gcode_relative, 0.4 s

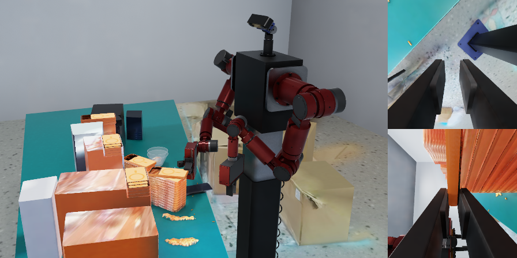R 424 105 159, 46 89 1, 1 0 -100, 11. L 277 243 102, 1 0 -100, -76 -65 0, 17. Camera 937 1620 935, -32 -88 -34, -94 34 0

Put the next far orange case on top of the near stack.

T1 G91 G1 X0.0 Y0.0 Z0.0 A0.0 B0.0 C0.0 S26.4
T2 G91 G1 X0.0 Y0.0 Z0.0 A0.0 B0.0 C0.0 S16.0
